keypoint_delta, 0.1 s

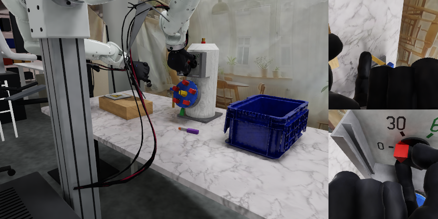R 125 102 1050, 82 19 54, 44 -82 -37, 12, tips -8 -148 192, 0 -158 184, -30 -138 94, -13 -136 83, 2 -128 80. L -113 227 1224, 0 91 42, 100 -1 1, 34, tips -37 145 187, -25 178 183, -29 139 86, -18 136 76, 1 130 70. Camera 371, 0 29 96, 100 0 0

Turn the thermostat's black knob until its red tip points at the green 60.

R500500500505490496495509504t500500500 L478496522458515472474507452t503502499i503496498
